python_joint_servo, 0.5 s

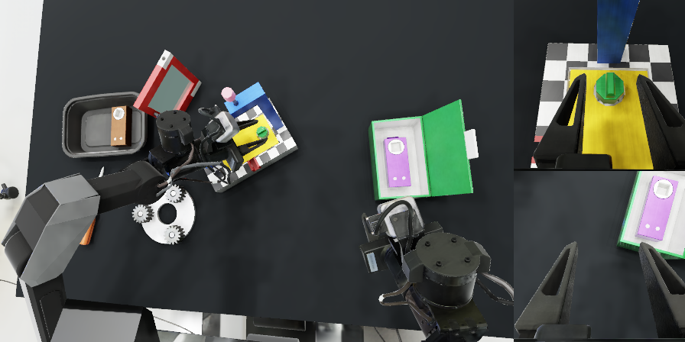R joints 11 56 -36 2 3 -9, 294 -270 166, 64 25 -73, 34 -94 -3, 46. L joints -37 121 -85 -21 -14 27, 455 -42 66, 42 -75 -51, -87 -49 1, 37. Camera 299 -196 730, 11 22 -97, 2 -97 -22
right.servo_j([0.200, 0.977, -0.631, 0.028, 0.060, -0.156])
right.gripper.move(0.046)
left.servo_j([-0.646, 2.107, -1.477, -0.372, -0.252, 0.467])
left.gripper.move(0.037)

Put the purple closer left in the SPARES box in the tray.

right.servo_j([0.083, 1.583, -1.463, 0.708, -0.029, -0.004])
right.gripper.move(0.045)
left.servo_j([-0.591, 1.740, -1.020, -0.426, -0.221, 0.401])
left.gripper.move(0.038)
